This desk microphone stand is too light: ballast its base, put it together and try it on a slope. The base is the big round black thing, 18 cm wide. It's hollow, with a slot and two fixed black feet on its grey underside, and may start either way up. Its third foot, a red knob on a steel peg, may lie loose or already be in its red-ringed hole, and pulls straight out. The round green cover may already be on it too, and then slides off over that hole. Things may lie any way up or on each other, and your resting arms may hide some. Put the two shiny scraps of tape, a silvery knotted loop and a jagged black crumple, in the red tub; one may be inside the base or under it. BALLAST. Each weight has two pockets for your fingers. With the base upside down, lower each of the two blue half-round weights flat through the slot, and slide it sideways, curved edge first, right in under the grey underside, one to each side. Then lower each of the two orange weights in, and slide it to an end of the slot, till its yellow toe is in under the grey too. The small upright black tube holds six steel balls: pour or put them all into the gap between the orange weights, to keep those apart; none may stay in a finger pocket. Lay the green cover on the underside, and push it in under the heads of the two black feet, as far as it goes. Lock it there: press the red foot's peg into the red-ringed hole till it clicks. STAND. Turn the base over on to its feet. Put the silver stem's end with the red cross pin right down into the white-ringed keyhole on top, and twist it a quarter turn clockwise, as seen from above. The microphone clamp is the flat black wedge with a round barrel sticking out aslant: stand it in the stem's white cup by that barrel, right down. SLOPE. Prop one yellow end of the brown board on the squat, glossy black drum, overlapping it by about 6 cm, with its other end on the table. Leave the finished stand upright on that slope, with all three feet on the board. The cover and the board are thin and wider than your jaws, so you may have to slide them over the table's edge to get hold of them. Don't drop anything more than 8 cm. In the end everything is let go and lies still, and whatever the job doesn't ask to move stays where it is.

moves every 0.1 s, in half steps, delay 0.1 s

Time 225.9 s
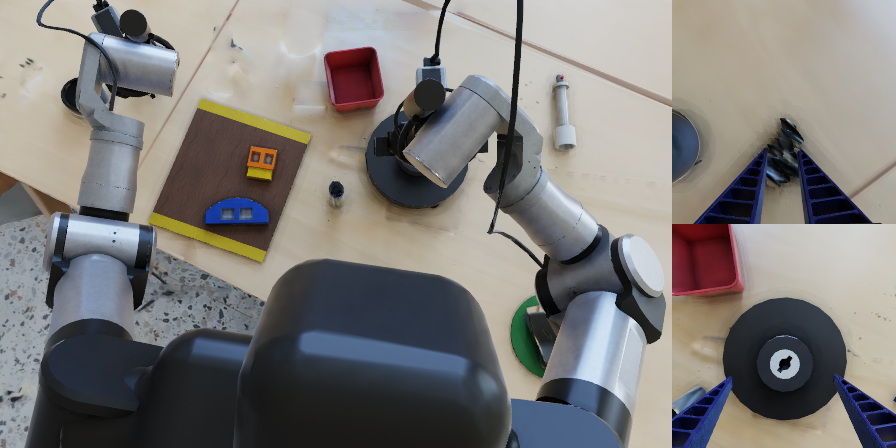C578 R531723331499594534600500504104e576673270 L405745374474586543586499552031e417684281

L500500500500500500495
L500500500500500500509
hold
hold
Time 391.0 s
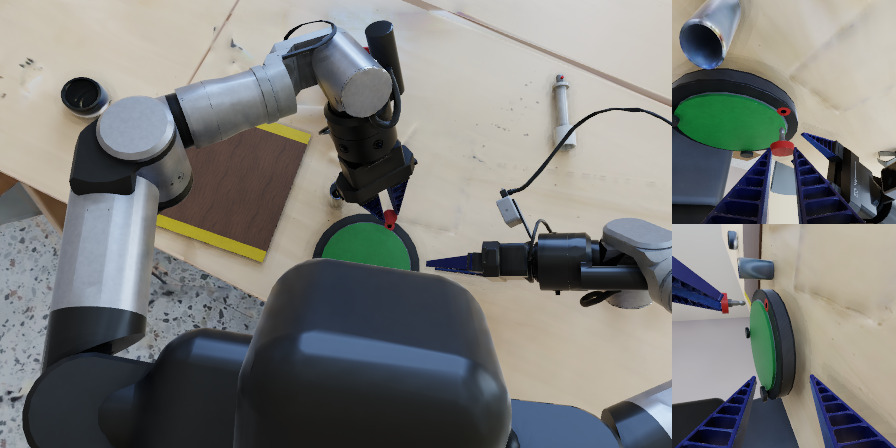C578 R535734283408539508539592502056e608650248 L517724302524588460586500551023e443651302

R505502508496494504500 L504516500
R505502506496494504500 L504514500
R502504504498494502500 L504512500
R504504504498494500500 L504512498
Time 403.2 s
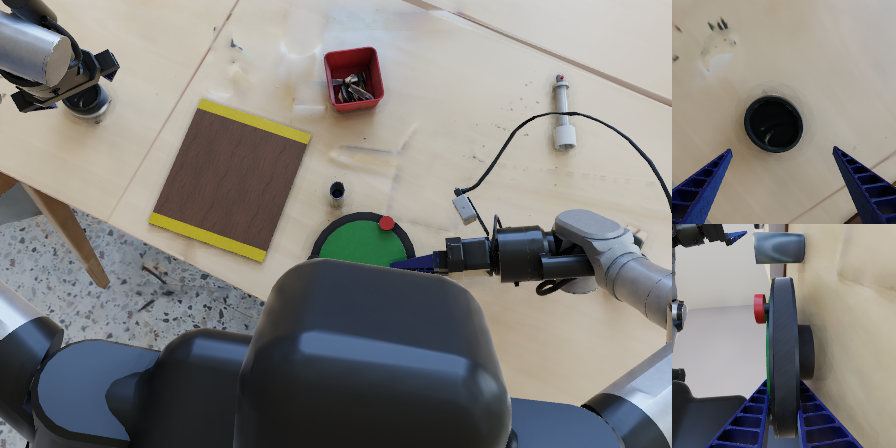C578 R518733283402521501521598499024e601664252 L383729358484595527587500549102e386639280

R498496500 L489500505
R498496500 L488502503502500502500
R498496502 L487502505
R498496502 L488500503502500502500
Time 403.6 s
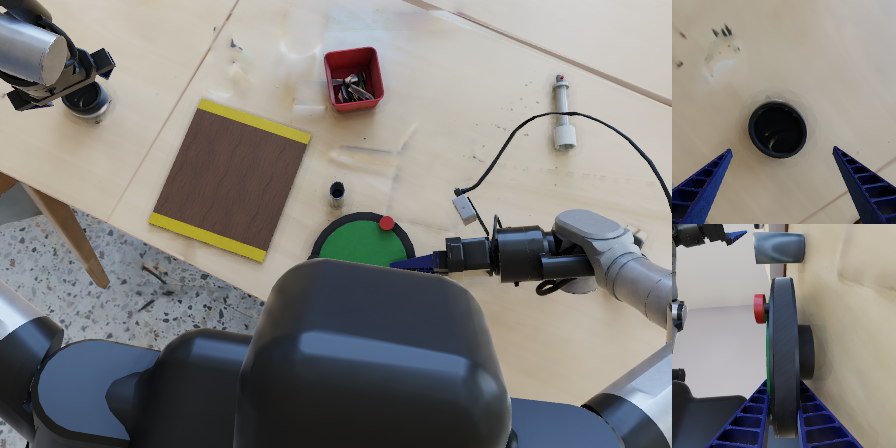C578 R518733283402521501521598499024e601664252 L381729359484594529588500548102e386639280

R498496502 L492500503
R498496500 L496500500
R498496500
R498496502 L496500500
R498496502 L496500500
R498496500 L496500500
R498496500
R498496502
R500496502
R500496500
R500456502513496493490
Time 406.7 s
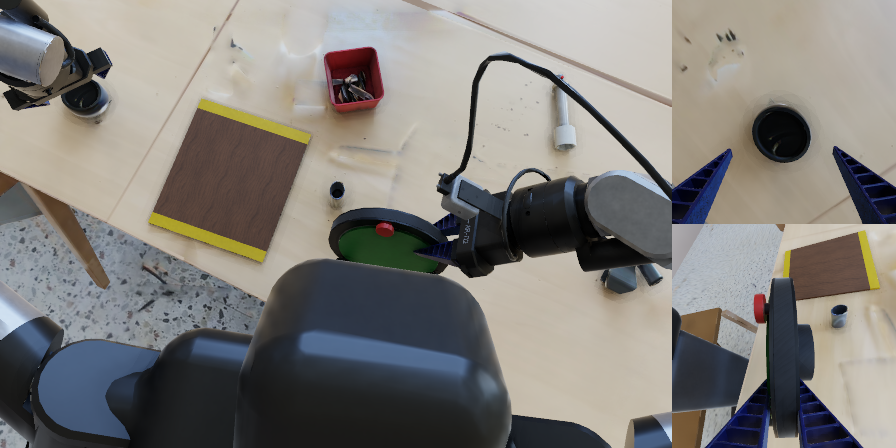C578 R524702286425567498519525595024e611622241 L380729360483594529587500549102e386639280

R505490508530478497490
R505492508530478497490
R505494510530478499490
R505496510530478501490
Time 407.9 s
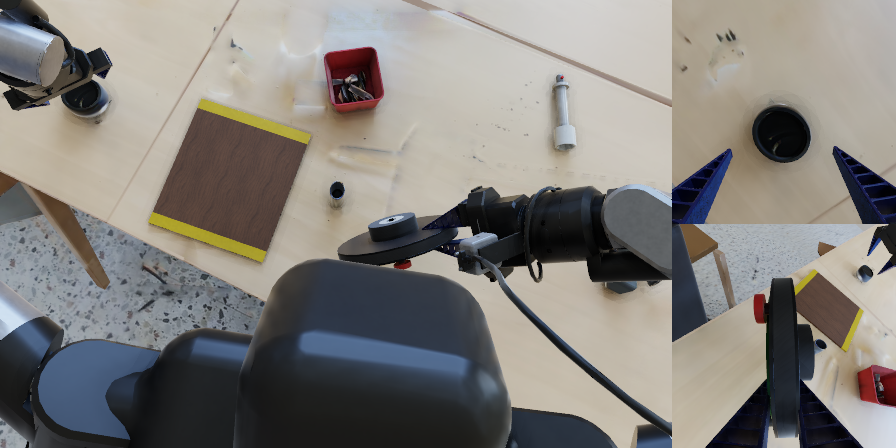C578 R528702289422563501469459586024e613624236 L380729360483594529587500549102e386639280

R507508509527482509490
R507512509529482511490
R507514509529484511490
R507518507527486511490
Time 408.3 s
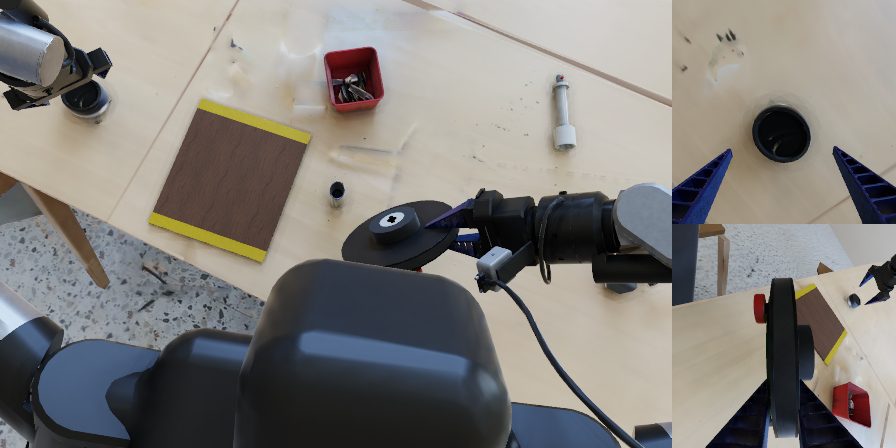C578 R529705290418557502460439569024e614628235 L380729360483594529587500549102e386639280

R505520508528486513490
R507524507528486515490
R507524507528486515490
R507526507528488515490
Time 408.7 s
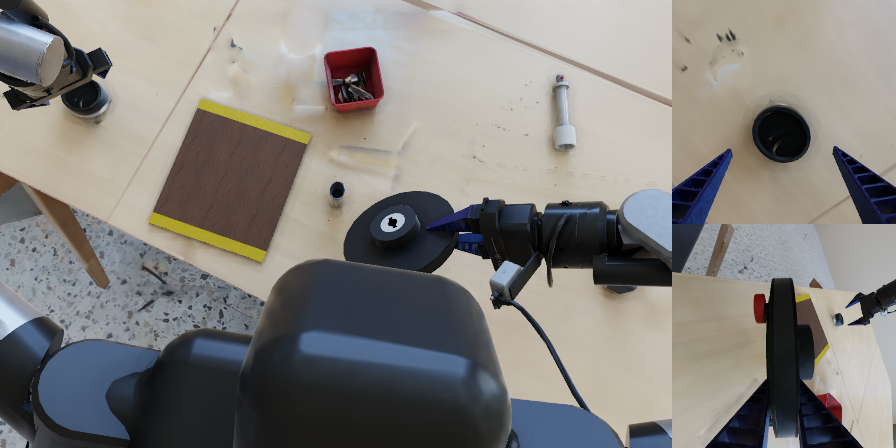C578 R530710291412547503460422548024e614636236 L380729360483594529587500549102e386639280

R505526508528488517490
R505530508528488517490
R507530507528488515490
R507534507528488515490
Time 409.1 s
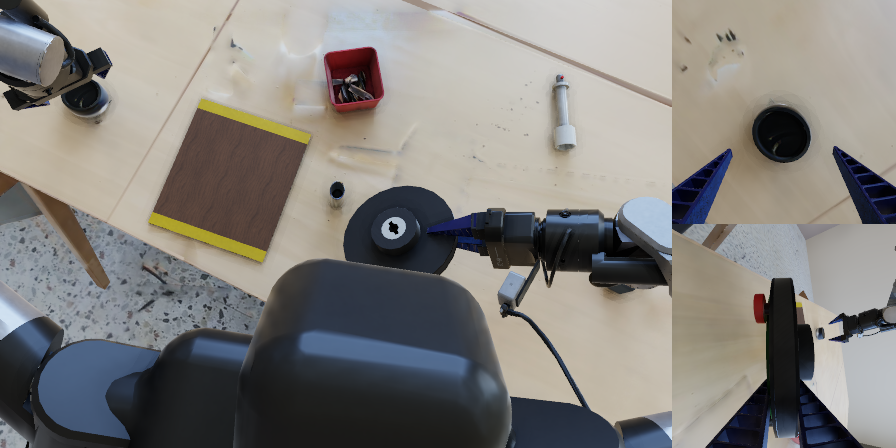C578 R531717292407536503465409524024e612648237 L380729360483594529587500549102e386639280

R505534508526490515490e480574502
R505522508515496510490e484554500
R505516508511498507490
R503514506511498505490
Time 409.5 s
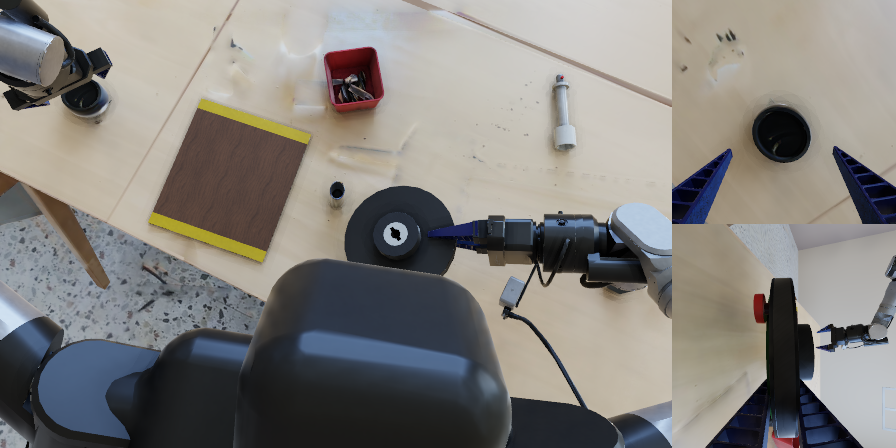C578 R532723293404529502471405509024e609659238 L380729360483594529587500549102e386639280

R500516500507498505490
R500512502507498505490
R498508502504498504490
R500506502504498504490
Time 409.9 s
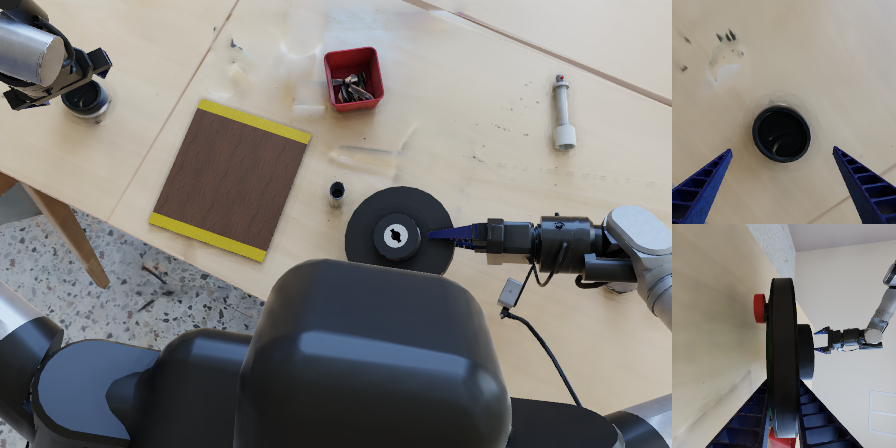C578 R533727293404527502473404505024e607664239 L380729360483594529587500549102e386639280

R500506502506498503490
R500506502504498504490
R500504502
hold
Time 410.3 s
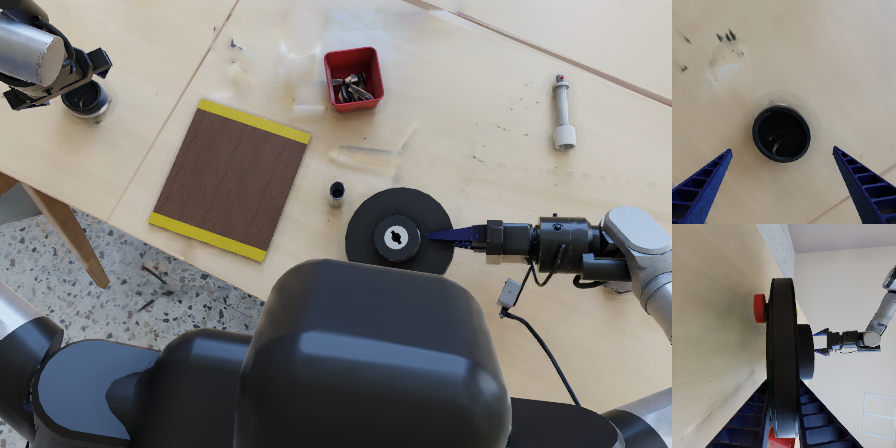C578 R533729293403526502474403502024e606667240 L380729360483594529587500549102e386639280

R498494502
R498492500
R498492500
R498492500
R498492500
R498492500
R498494502
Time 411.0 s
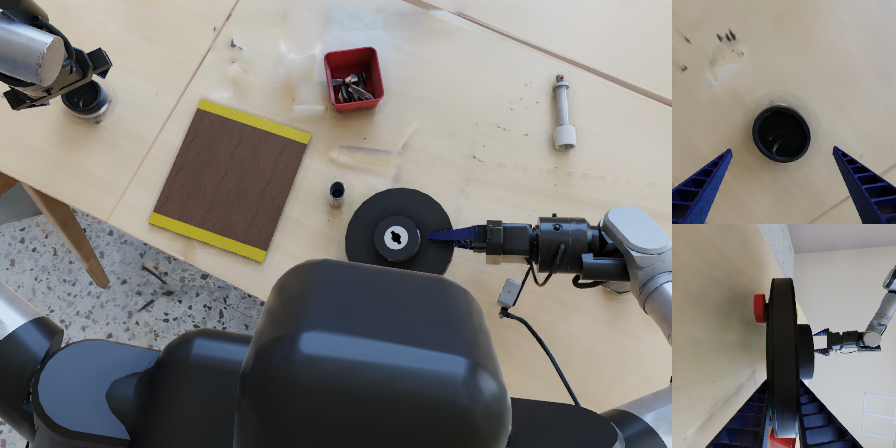C578 R533729293403525501475403502024e605667240 L380729360483594529587500549102e386639280

R498496502
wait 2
R500506502
R500514502
R500522502
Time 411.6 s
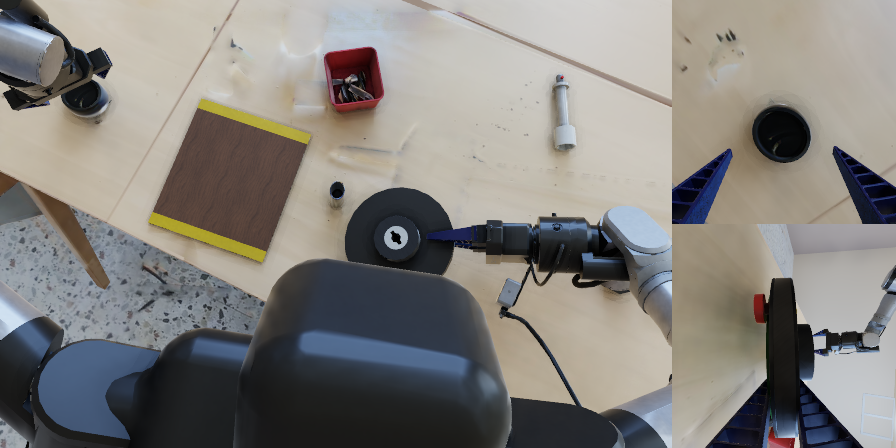C578 R533730294403525501475403501024e605668240 L380729360483594529587500549102e386639280

R500524498
R504522498501500492532
R506518497500500486532
R510520497498500484524
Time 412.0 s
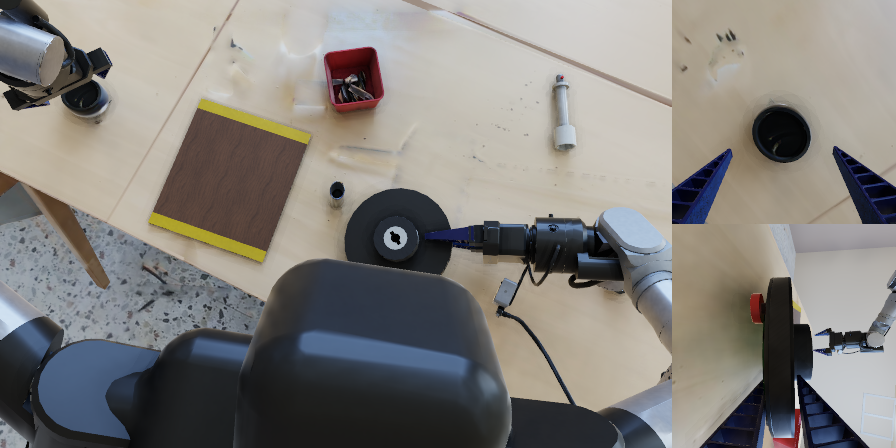C578 R533733294404529502471404500049e604668241 L380729360483594529587500549102e386639280

R510520495498500482505
R512522497500500482500
R511520495500498482500
R510516495500500478510
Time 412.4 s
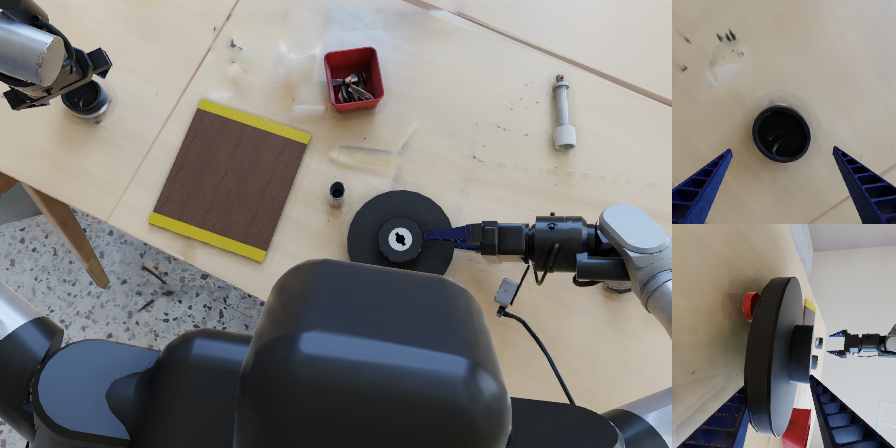C578 R534735294408539502461408500055e607663240 L380729360483594529587500549102e386639280

R510510497499500476509
R508506495499498476505
R508506497499500476500
R508506495499500476500
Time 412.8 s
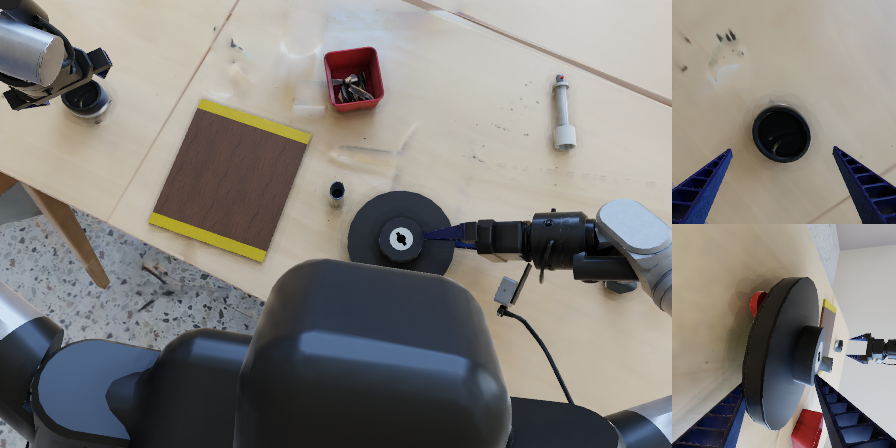C578 R536736294417556502444417501065e610655240 L380729360483594529587500549102e386639280

R508506495499498476500
R516504498500498482500
R526506499503500488500
R530510499501502494500
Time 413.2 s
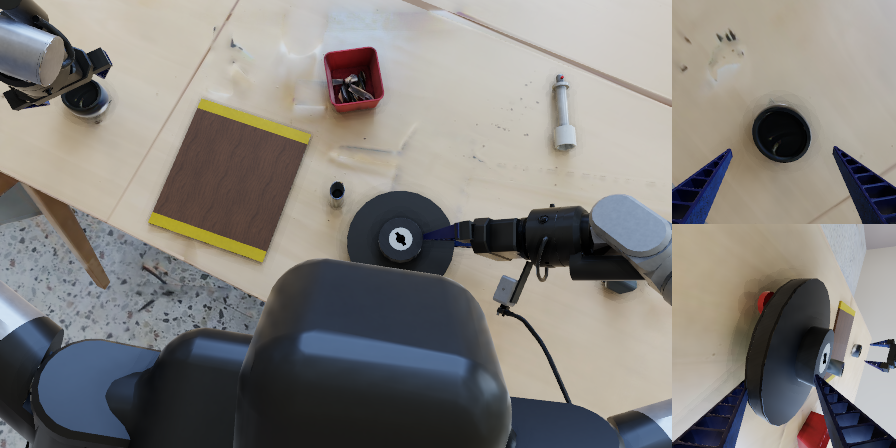C578 R538736294423564501436423501066e611649241 L380729360483594529587500549102e386639280

R526508497
R524508499
R518506502
R516506502
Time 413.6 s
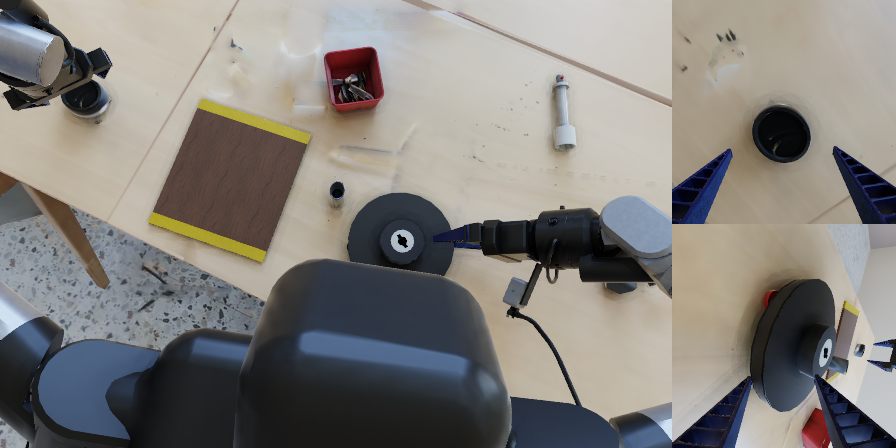C578 R541736293423563501437423501066e612648240 L380729360483594529587500549102e386639280

R520510500
R524512499
R524512499
R520512500
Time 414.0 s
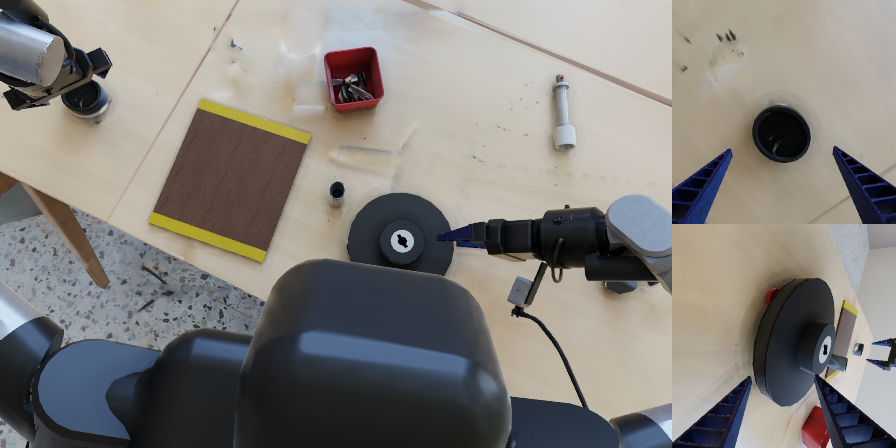C578 R543736293423563501437423500066e612648239 L380729360483594529587500549102e386639280

R516510500
R512510499
R512510499
R510512499
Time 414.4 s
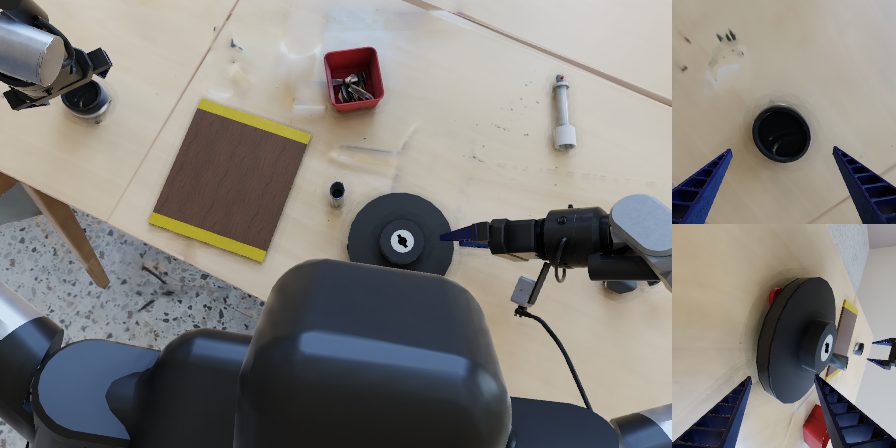C578 R544736293423564501436423501066e612648239 L380729360483594529587500549102e386639280

R510512499
R510510499
R510510499
R510512499
R510512499
R510510499
R510510499
R510510499
R510510499
R510512499
R508510499
R506506499
R504506500
R504506498
R504506498
R504506498
R504506498
R504506498
R504506498
R502504500
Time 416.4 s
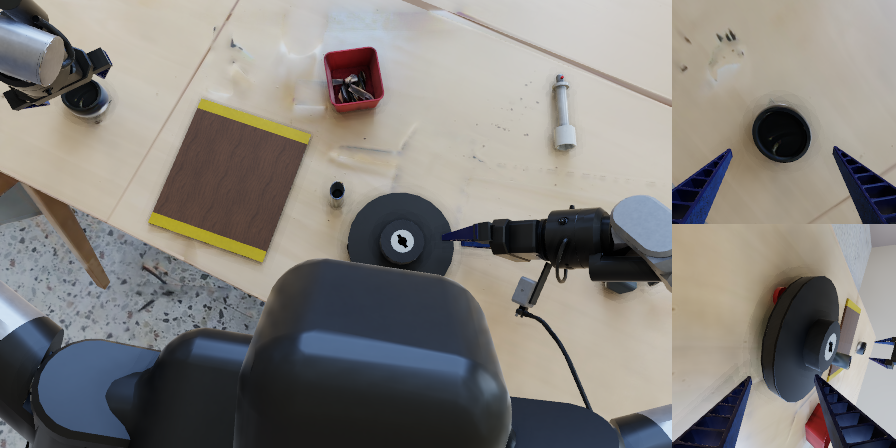C578 R544736293423564502436423501066e612648239 L380729360483594529587500549102e386639280

hold
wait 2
L498522500
L496540502
L498532498
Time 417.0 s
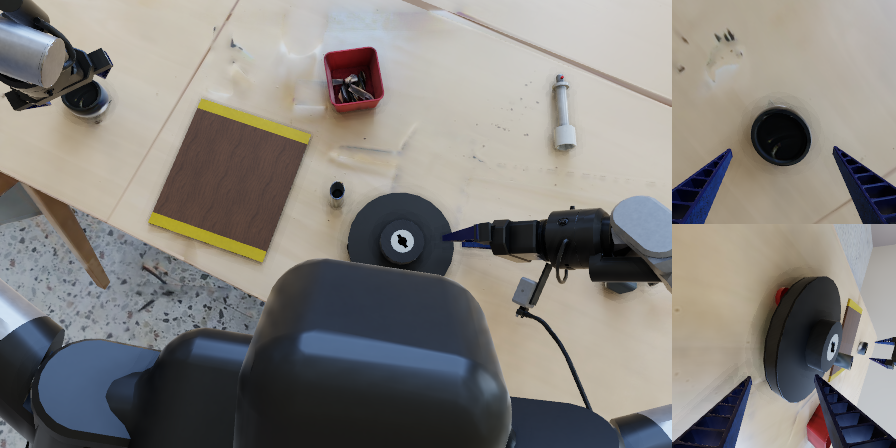C578 R545737293424564502436424501066e612648239 L380733360484594529587500549102e387640281

L496524500
L496526504
L498528500
L498514500
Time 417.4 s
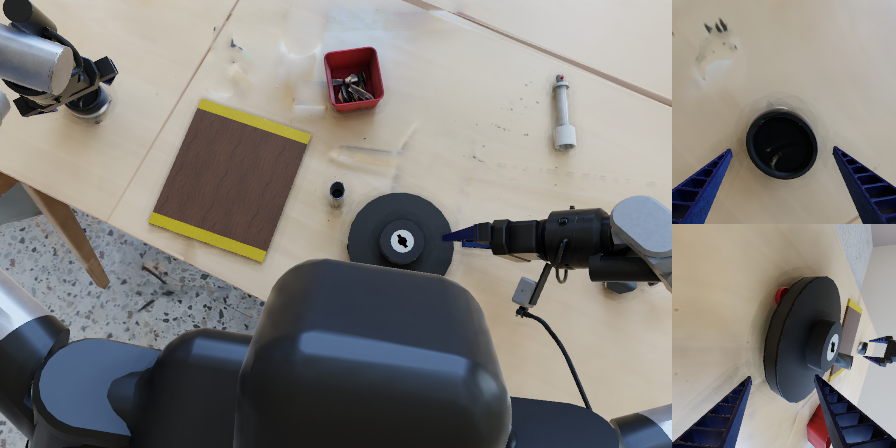C578 R545737293424564502436424501066e612648239 L380738360484594529587500549102e388644282

L498512500
L500514502
L500514502
L500512502
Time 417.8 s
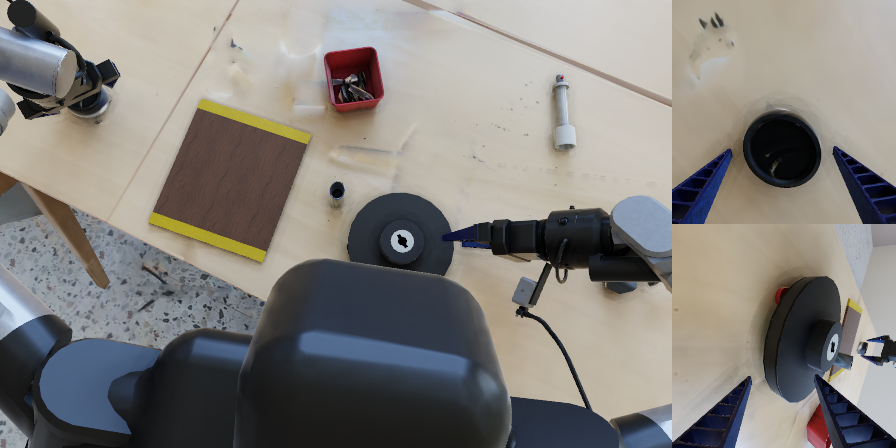C578 R545737293424564502436424501066e612648239 L380740361483594529587500549102e389645282

L500512502
L500512500
L498510500
L498508500
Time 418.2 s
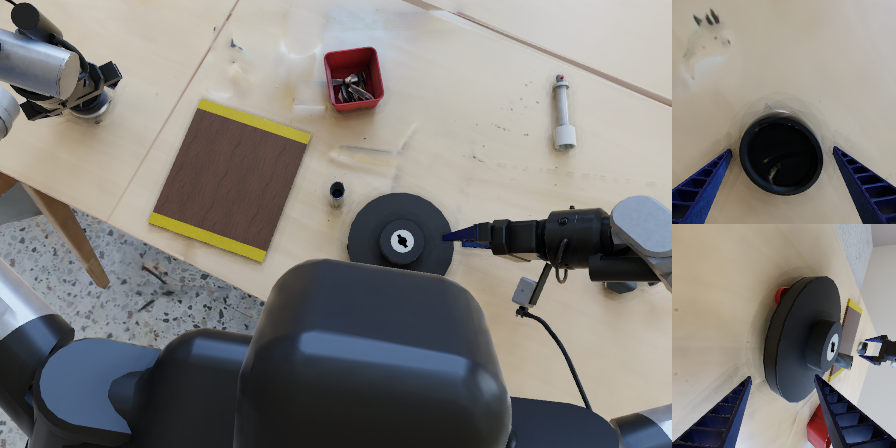C578 R545737293424564502436424501066e612648239 L379742361483594529587500549102e389647283

L500504500500498500460
L502502500500498500460
L502502500500500500460
L502502500500502500460
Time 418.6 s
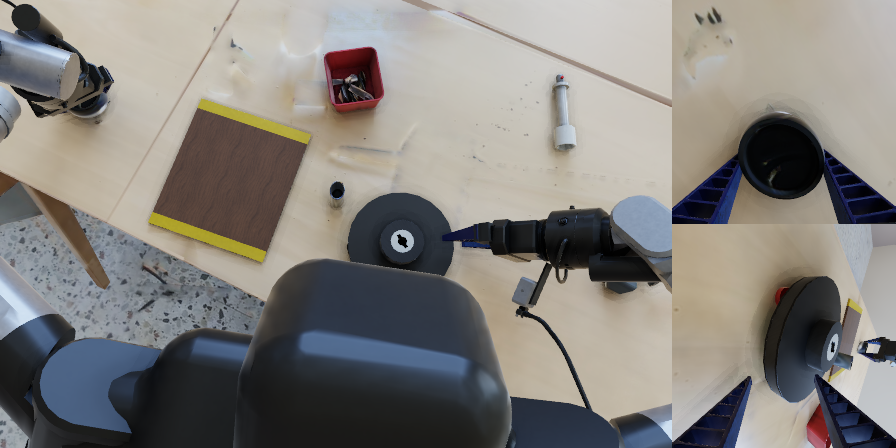C578 R545737293424564502436424501066e612648239 L379742361483594529587500550072e390647283

L502502500500502500460
L502502500500500500460
hold
hold
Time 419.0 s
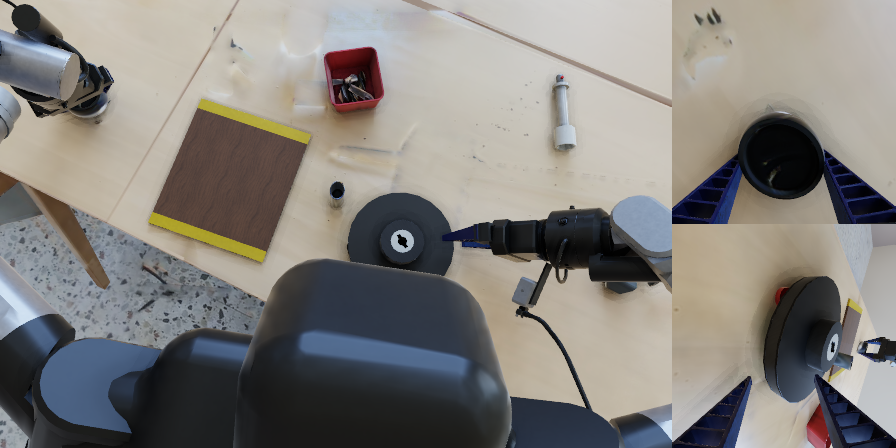C578 R545737293424564502436424501066e613646238 L379742361483594530587500550072e389645282

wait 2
R508454499 L504462496
R514408500498502500500 L505422493
R518416514493512507500 L510428483502496500490
R514450521485522514500 L524460463502492500490
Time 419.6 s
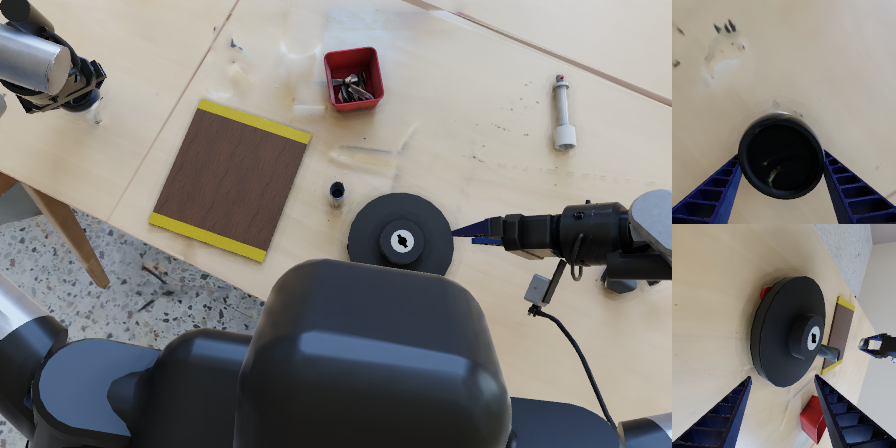C578 R547724294422563503437422506066e614642237 L379732359482594530586500552072e386640279

R521482524481526514491 L526488445498494500490
R523496526481528514491 L526498441498494500490
R519500524479528514495 L524504439500492500490
R519500524479528514500 L526502441500492500490
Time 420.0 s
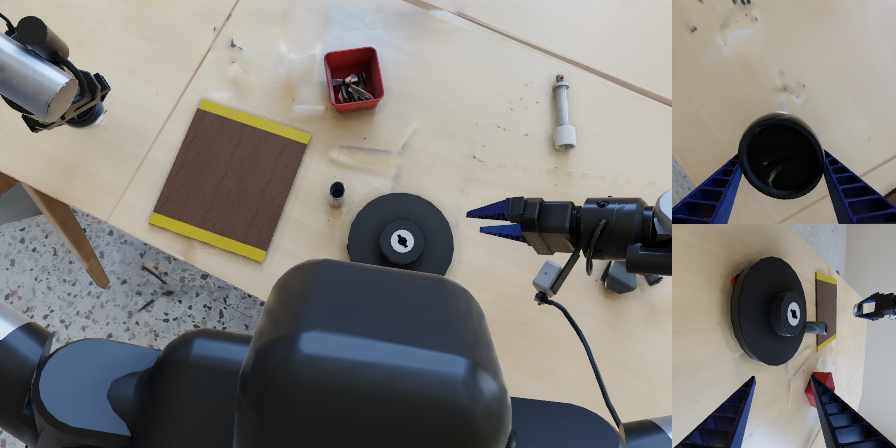C578 R551722300417555510449419530057e614642236 L384730347480594528582500558072e381634273

R519500526482530516500 L526502441498492500490
R519502524482530516500 L526502441498492500490
R521502524481528514500 L516502458
R521500526483530514500 L510500477500498500490
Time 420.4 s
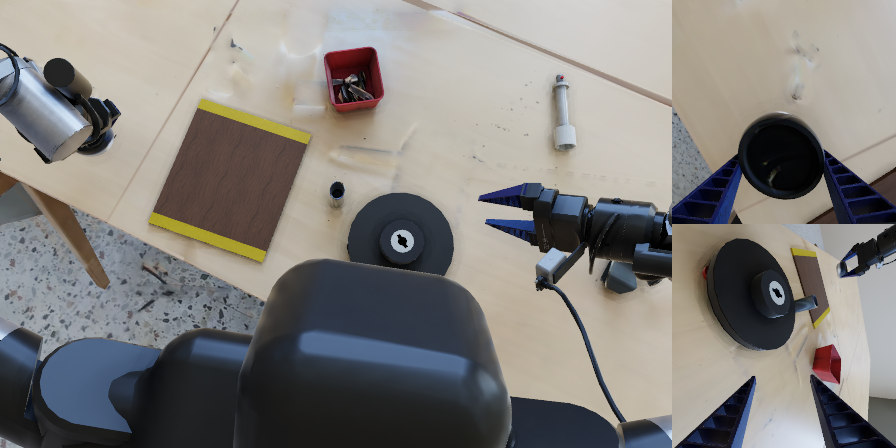C578 R555722305415548521467420550057e614644235 L389731336479594527578500562072e378630269

R521500526483530514500 L504498485
R523502524483530514500 L504498483500498500490
R523502528485532514500 L504500483
R523504524483532514500 L504500485500496500490
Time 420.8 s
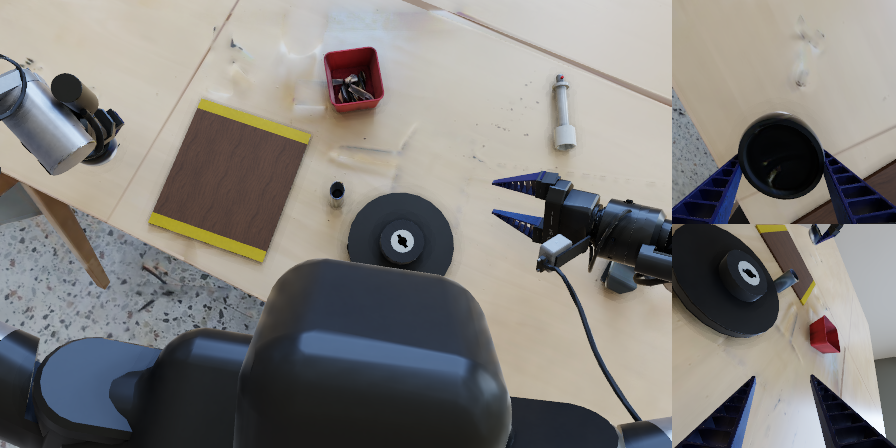C578 R560722311417543536489425565057e614645233 L390731333478594527577500564072e377629267

R523502524485532514500 L504500483
R523502524487532513500 L502500484
R522502522485532514500 L502504486498498500490
R524502521485530514500 L503506488
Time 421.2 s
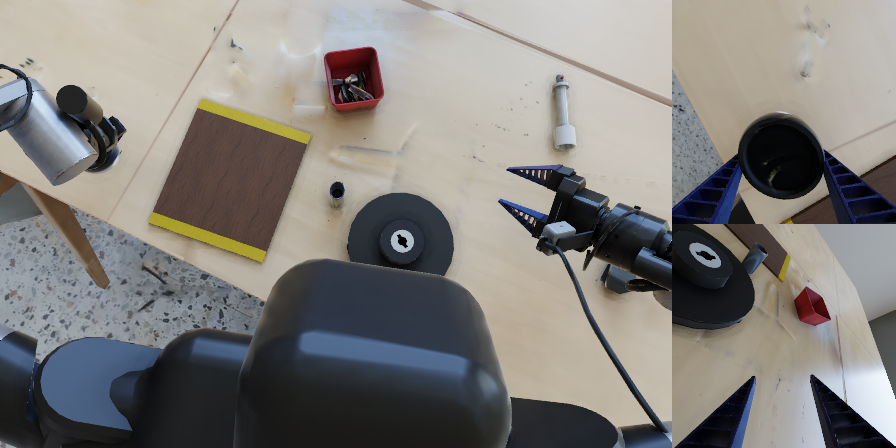C578 R565724316423540551513433573057e614646231 L391731330478594526576500565072e377629266

R525502523487530513500 L505508489500498500490
R525502523489532513500 L505510487
R524502521490532515500 L505508487500498500490
R524504521488532515500 L505508487
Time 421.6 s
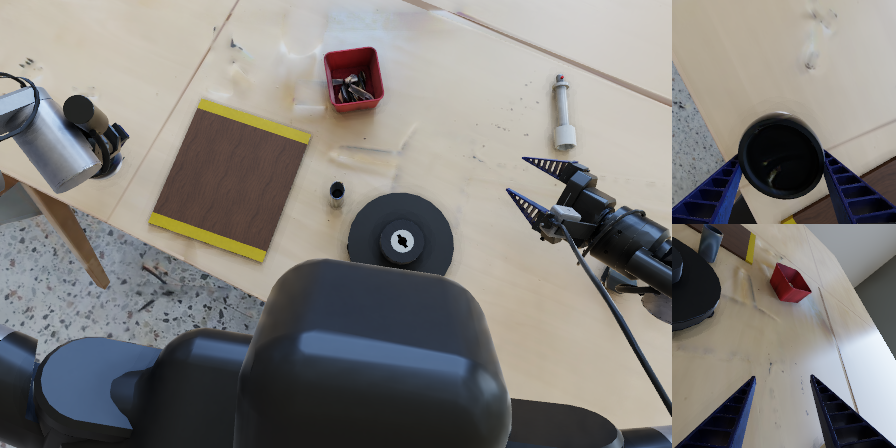C578 R570724322433537564537442572057e615647228 L392733327478594525575500566072e377629266

R524504521488534515500 L503508492500498500490
R522502522490532515500 L501512494
R522504520492532515500 L502514498
R522504522492532515500e497524474 L502516498
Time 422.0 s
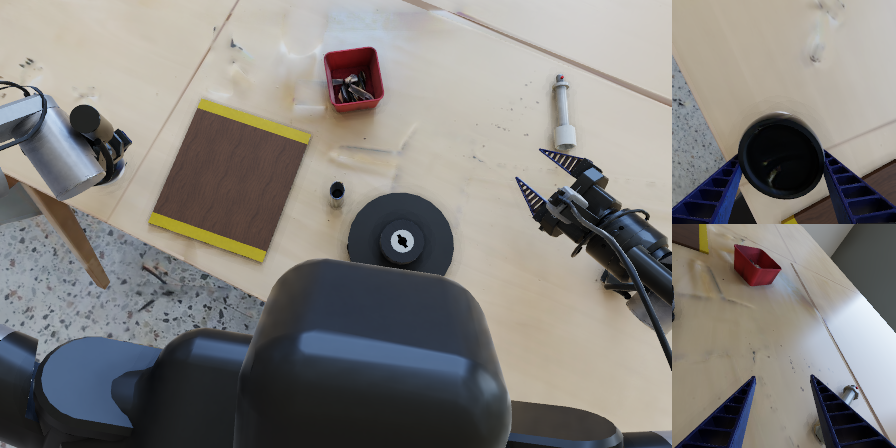C578 R577726327447537577560453564057e615649225 L393736326477594525574500567072e377630266

R522506520492532517500 L500516500
R527504523494532517500 L498516500
R528506521492532517500 L498516502
R528504521494532517500 L498516502
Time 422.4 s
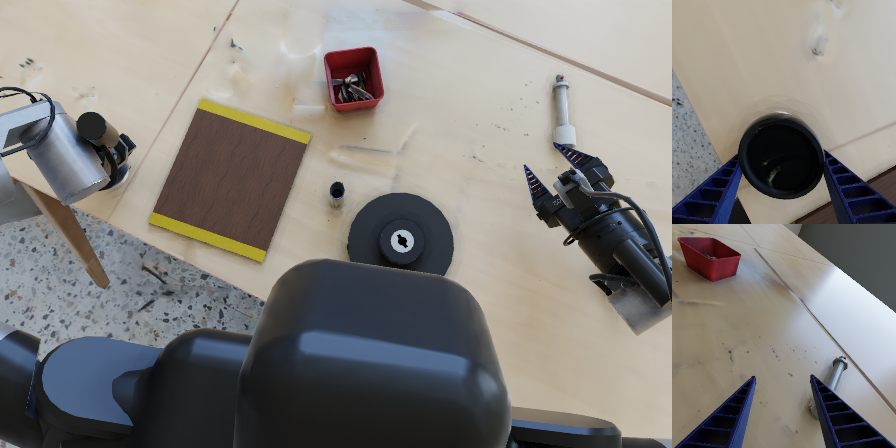C578 R583728332465537586581466548057e612658219 L393740326478594525574500567072e377632267

R528504521496532519500 L498512500
R530506521496534521500 L496508500
R532504521496532521500 L498504502
R532504521498532522500 L498502502
